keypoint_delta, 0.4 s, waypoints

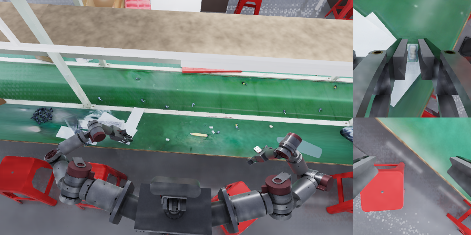R 481 1220 425, -1 96 30, 81 -17 57, 83. L -312 1335 585, 39 91 16, 37 1 -93, 13. Camera 1375, 1 87 49, 100 -1 0

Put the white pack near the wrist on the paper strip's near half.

R500500500501500500500500500 L474513504496500507501500495
